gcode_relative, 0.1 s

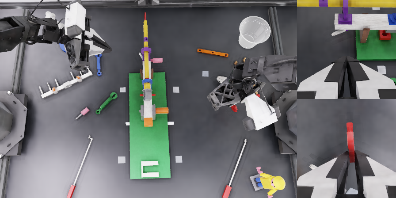R 68 -231 51, -2 -3 -100, -43 90 -2, 5. L 192 118 124, 2 -82 -58, -100 -3 1, 0. Camera -156 -7 800, 29 1 -96, -1 -100 -1

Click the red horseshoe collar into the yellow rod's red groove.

T1 G91 G1 X0.0 Y0.0 Z0.0 A0.0 B0.0 C0.0 S0.0
